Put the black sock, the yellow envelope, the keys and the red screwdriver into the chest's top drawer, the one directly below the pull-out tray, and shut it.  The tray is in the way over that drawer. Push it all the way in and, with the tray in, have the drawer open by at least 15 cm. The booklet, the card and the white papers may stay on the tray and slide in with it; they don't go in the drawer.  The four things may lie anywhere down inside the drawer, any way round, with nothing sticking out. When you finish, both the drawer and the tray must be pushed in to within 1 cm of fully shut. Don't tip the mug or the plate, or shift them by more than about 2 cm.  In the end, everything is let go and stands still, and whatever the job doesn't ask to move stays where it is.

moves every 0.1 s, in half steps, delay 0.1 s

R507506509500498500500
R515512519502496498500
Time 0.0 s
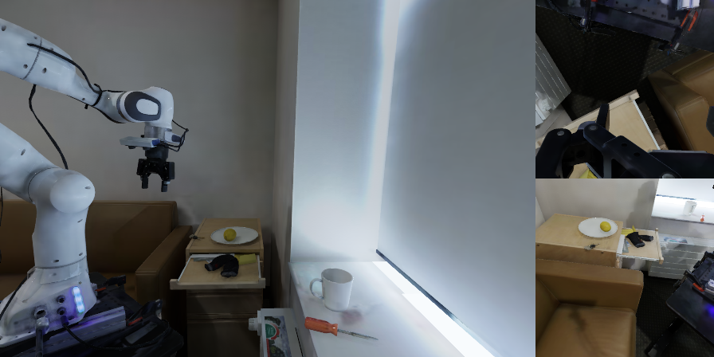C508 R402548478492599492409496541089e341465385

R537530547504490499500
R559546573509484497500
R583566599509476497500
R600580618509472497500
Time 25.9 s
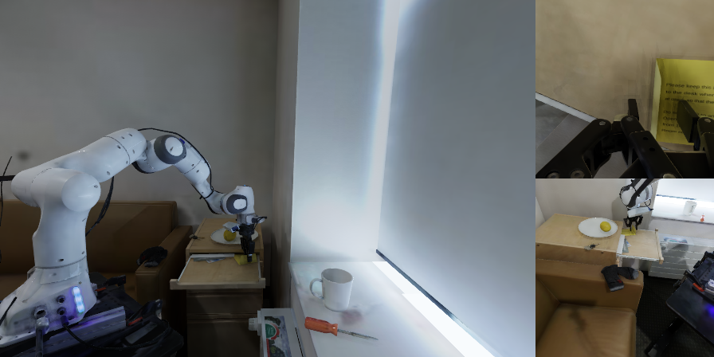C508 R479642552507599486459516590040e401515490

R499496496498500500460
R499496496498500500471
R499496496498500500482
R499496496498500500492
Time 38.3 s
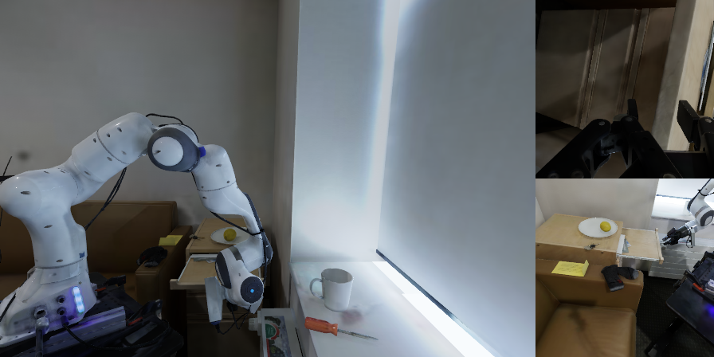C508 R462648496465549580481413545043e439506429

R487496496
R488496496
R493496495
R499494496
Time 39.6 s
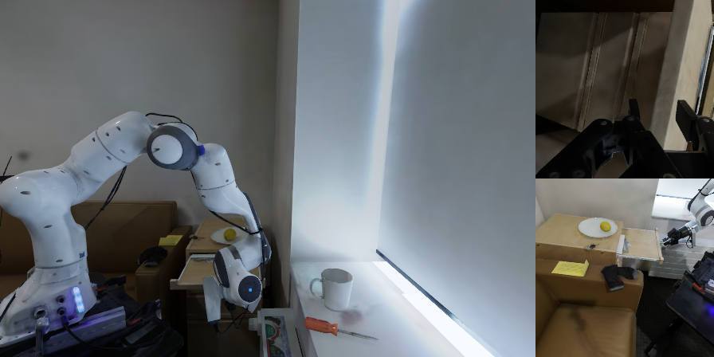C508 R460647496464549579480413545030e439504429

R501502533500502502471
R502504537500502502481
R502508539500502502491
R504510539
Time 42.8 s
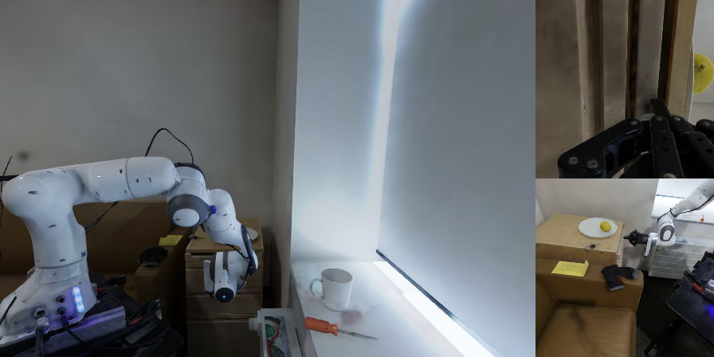C508 R454645567489503599500400503001e441541444

R509554471506508501500
R506558479506508501500e489546514
R506560489506508501500e486550524
R504548499504506501500
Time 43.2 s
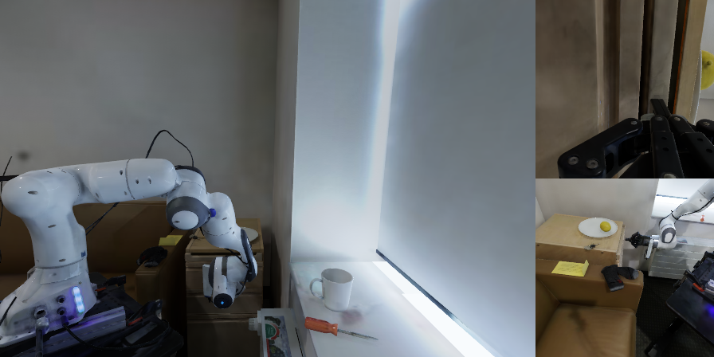C508 R455649563491502600501400503001e441543444

R503534507
R502524511
R505518509
R505518505
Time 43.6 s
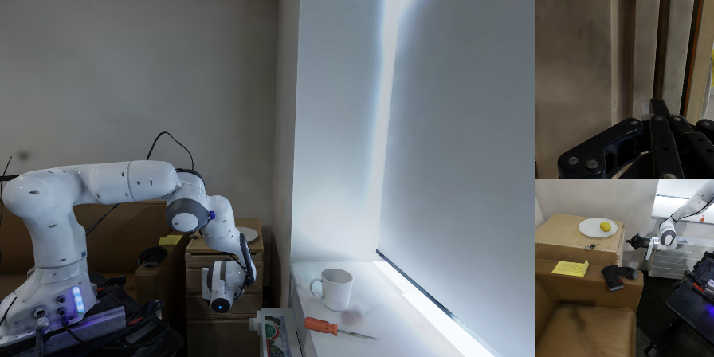C508 R455652563492502600501400502001e441545445

R504520503
R504520503
R501518504
R499516504
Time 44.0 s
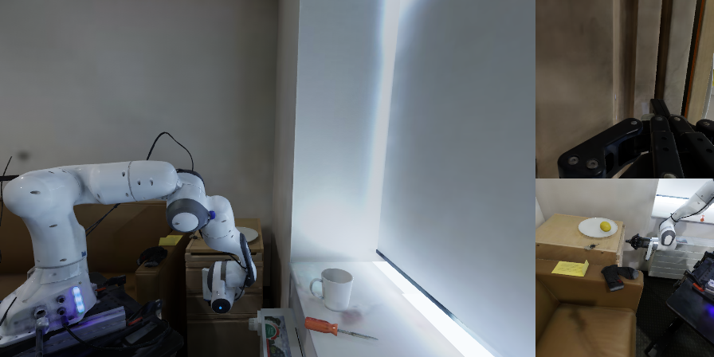C508 R455653563493502600500400502001e441545446

R501514504
R502514502
R502514502
R500514502
R500514502
R500512502
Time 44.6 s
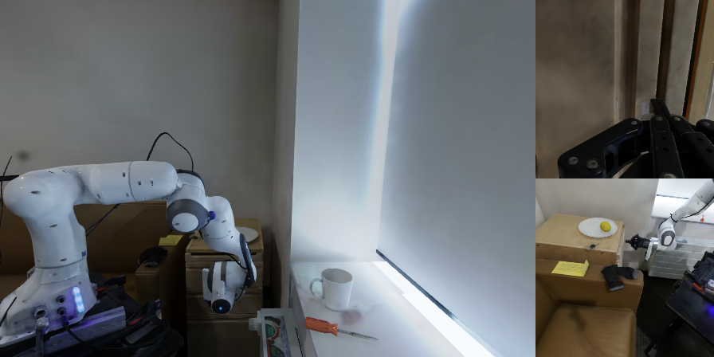C508 R455653563493502600500400502001e440546446

R500510502
R502508502
R502508502
R502508502
R500508502
R500508502
R500508502
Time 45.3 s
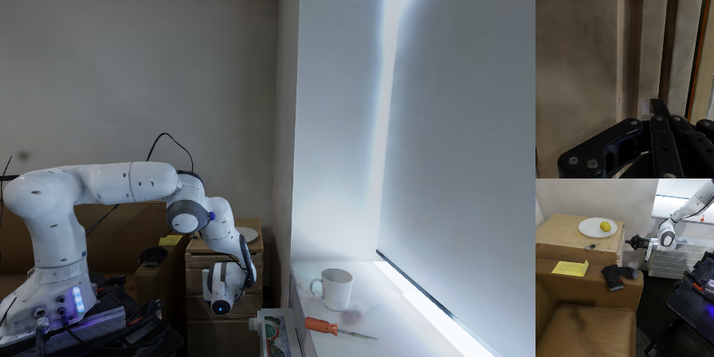C508 R455654563493501600500400501001e440547447

R500506500
R500504500
R500504500
R500504500
R500504500
R500504500
R500504500
hold
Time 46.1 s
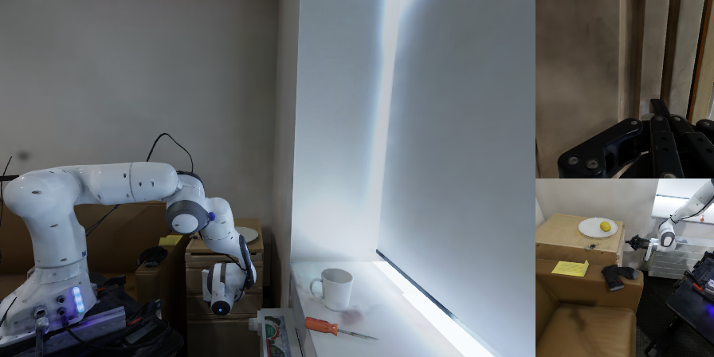C508 R455654563493501600500400501001e440547447

hold
R501502508502500500530
R500500514500500500530
R501502520500500500528
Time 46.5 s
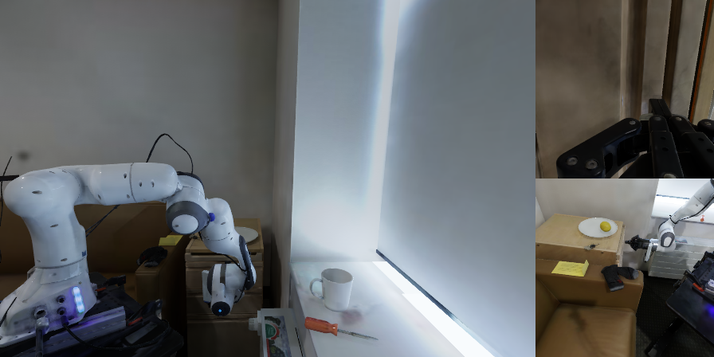C508 R455655563493501600500400501008e440548447

R498502526500500500517
R500502524500500500508e489502529
R501504520e489502529
R500506514
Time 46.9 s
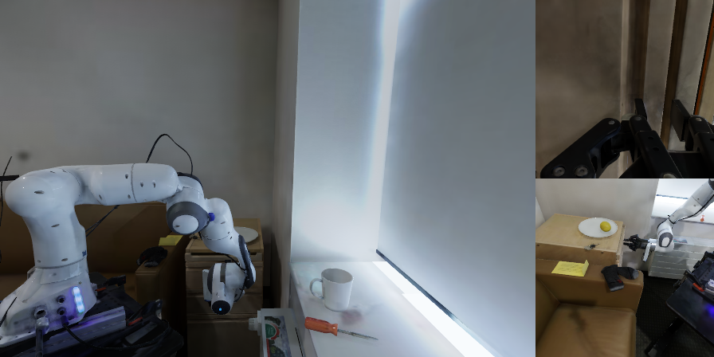C508 R455655566493500600500400500031e439549450

R501508508
R501506506
R499508508
R498506510
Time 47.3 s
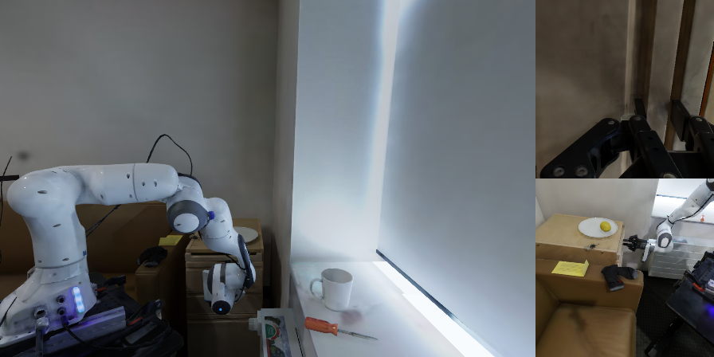C508 R455656567493500600499400500031e438549452

R498504510e490498523
R501502508e492496521
R499500506
R499500504
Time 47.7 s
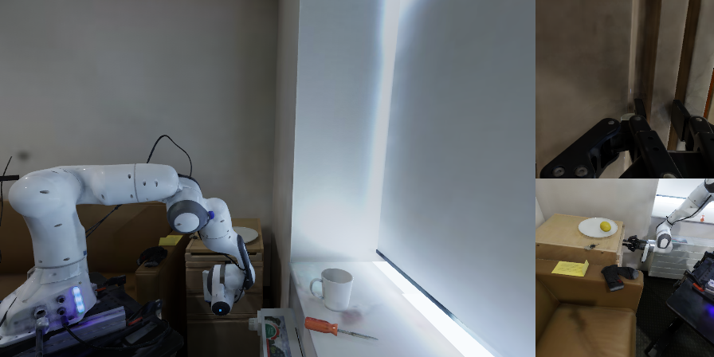C508 R455656568494499600499400499031e437550454

R499500504
R499500504
R499500504
R499500504
R499500504
hold
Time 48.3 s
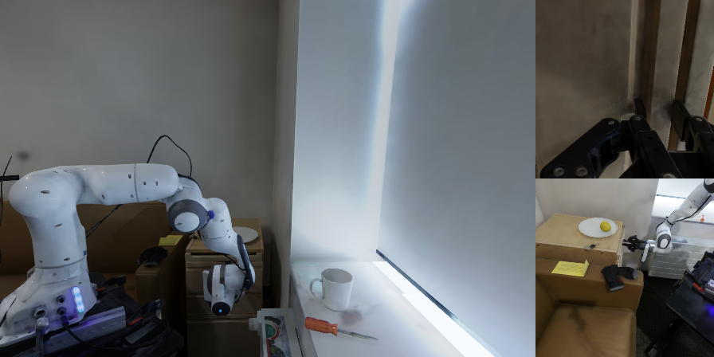C508 R455656568493499600500400499031e437550454

hold
hold
hold
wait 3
R499498504498500502469
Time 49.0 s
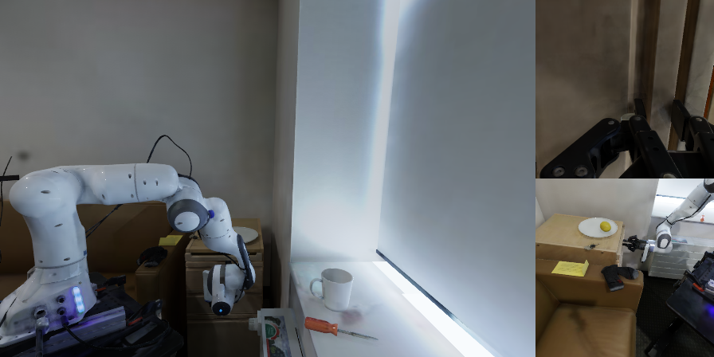C508 R455656568493499600500400499031e436550454

R499496504498500502469
R499496504496500501472
R500500502494500501480
R500498502494500501480
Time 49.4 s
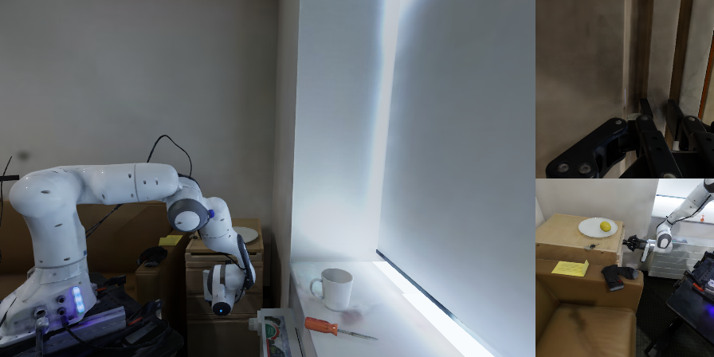C508 R455655568493498600500400498022e436549455

R500496502494500501480e498476514
R500496502494500501490e498476514
R500496502494500501490
R501496496494500499490
R500496488
R502496476
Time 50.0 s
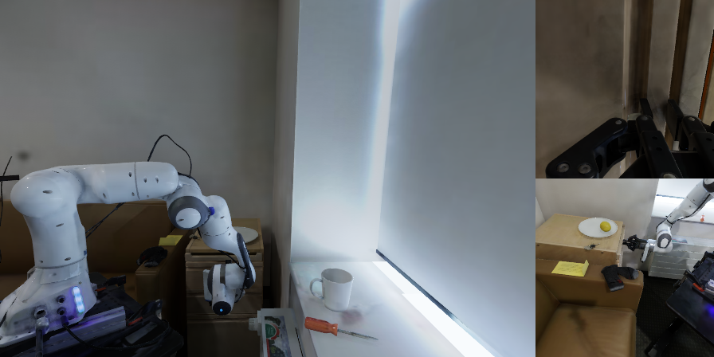C508 R455655568493499600500400499022e436548456

R502496464
R503496444
R505496422
R507496396
R508496378e527454450
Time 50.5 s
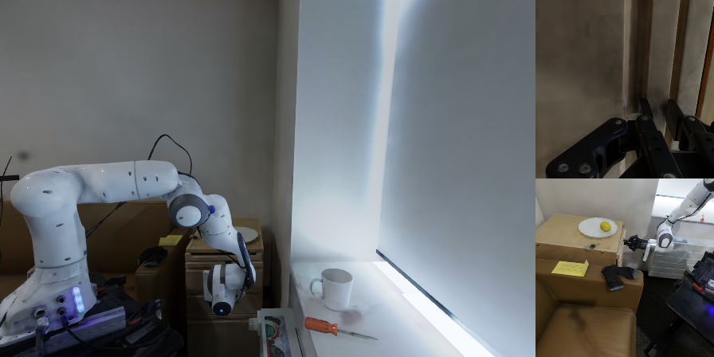C508 R455655564492499600500400499022e437546455

R508496364e530454442
R509496360
R509496360
R509496362
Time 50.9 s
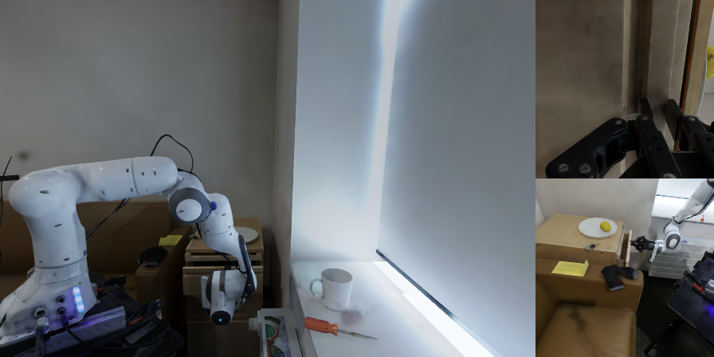C508 R456655550492499600501400499022e439543450

R508496366
R508496367
R507494369
R507494369
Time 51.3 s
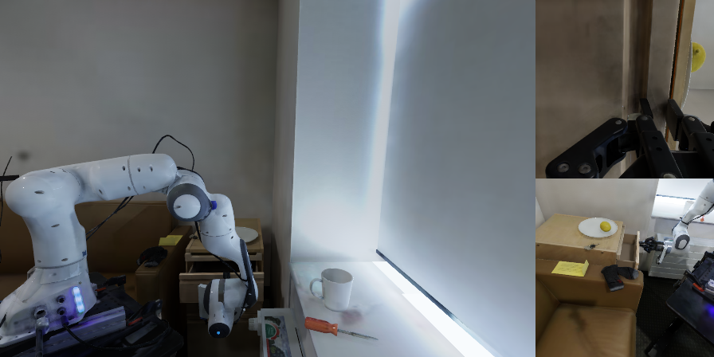C508 R457655534492499600501400499022e442540443

R507494373
R508494378
R506494391
R506494404
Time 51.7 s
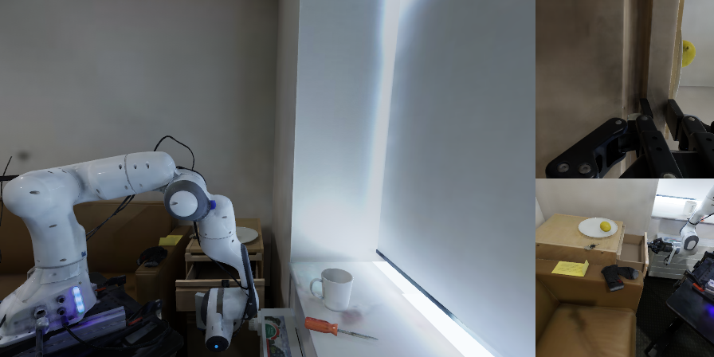C508 R458655521491499600501400500021e443539438

R504494426
R501494443
R501494460
R501494470
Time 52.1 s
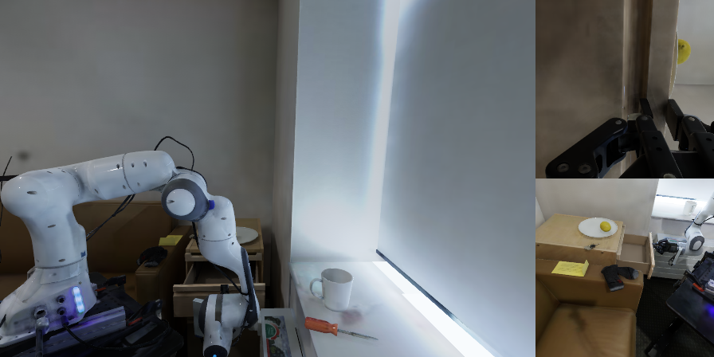C508 R459656513491500600501400500021e444538434

R500494474
R500494474
R500494474
R500494474
R500494476
R499494482
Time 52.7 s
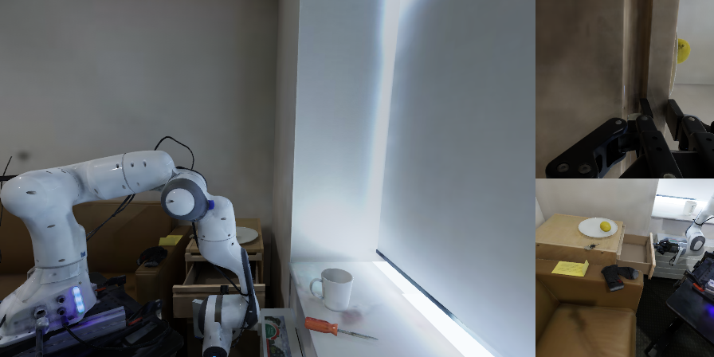C508 R459656512492500600501400500021e444538433

R500494490
R498494500
R497494508
R498494514
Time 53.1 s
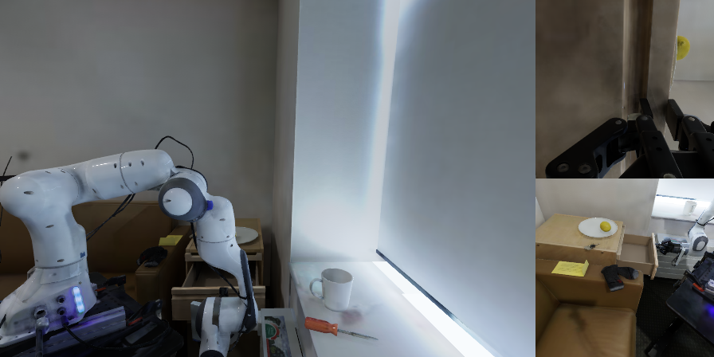C508 R459656508494501600501400501022e445537431

R497494516
R497494516
R497494516
R497494516
R497494516
R498494514
R497494516502498500522
R498494514502498500522
R497494504498498500522
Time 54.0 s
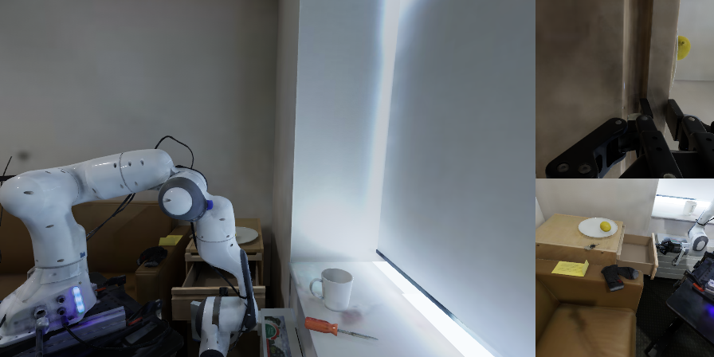C508 R459655509494501600500400501029e445536431

R498498489494500499513
R493508470488500500500
R491512458484500501500
R491504454480498501500
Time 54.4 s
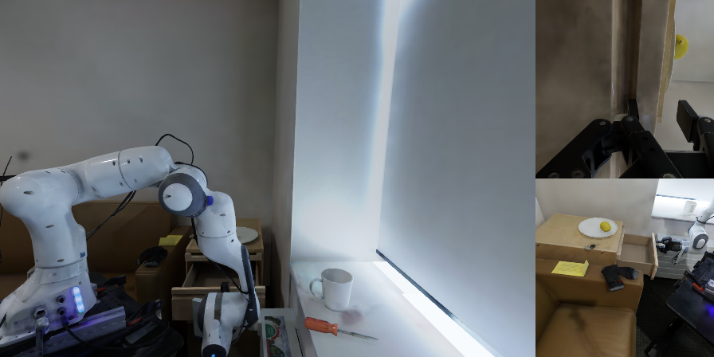C508 R460653508493504600499400504042e445532431

R493492454476498500500
R497460455462496498500
R499432455448492497500
R502400452434490497500
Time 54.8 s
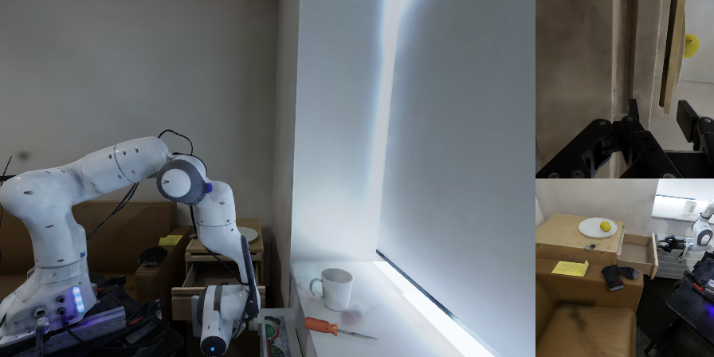C508 R462650502493518598496402517042e442519432

R505374448423490497500
R511362435421494499500
R515358423423500501500
R527370397428510504500
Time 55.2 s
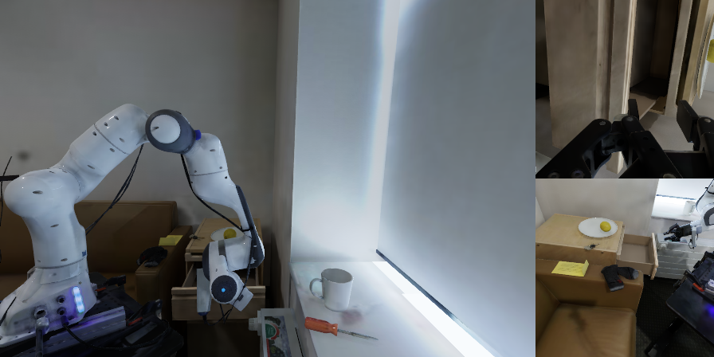C508 R467633494490553584491415552042e429490437

R541382377434520505500
R551400361440530508500
R560412356446534509500
R564420357448536508500
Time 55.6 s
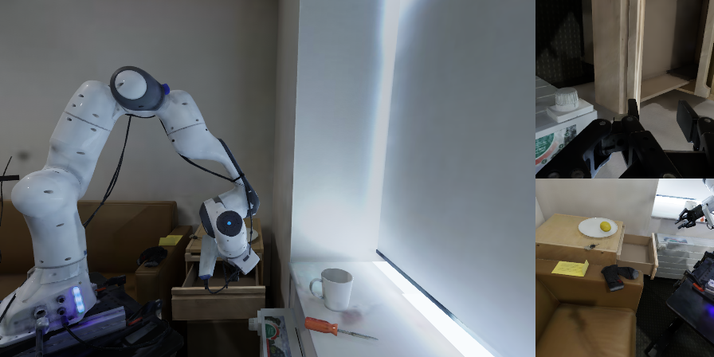C508 R474617478496575566497434575042e412471437

R568424359450536508500
R575428366450536508500
R580430369452536508500
R598442376454532507500
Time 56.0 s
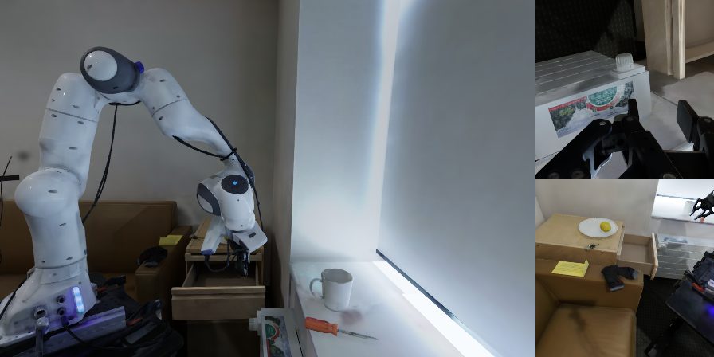C508 R486603453504591541513459590042e401463432

R615452381456528507500
R638472389460522508500
R653490398464516510500
R666510406467510513500
